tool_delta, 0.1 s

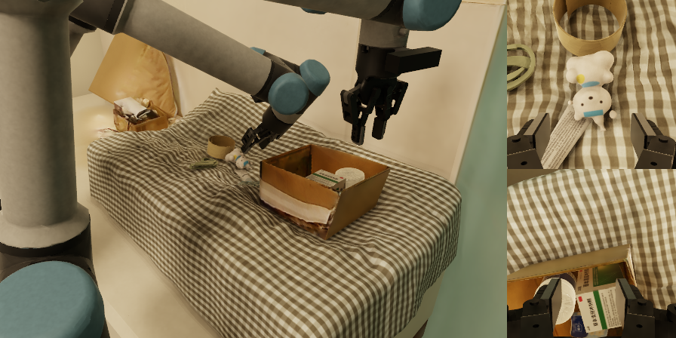R 207 293 668, 0 100 1, -86 0 -51, 40. L 3 480 997, -47 80 39, 74 11 67, 58. Camera 699, 0 48 88, 100 0 0

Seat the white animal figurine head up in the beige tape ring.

R499500501500500500500 L499500506501500494501
